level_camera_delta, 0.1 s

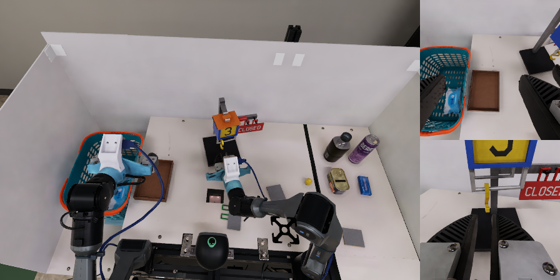R 63 822 494, -19 26 95, 98 1 20, 18. L -224 625 372, 6 63 78, 100 -3 -5, 97. Camera 952, 1 82 57, 100 -1 0

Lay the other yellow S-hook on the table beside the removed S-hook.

R500490501503501501499 L500500500500500500500
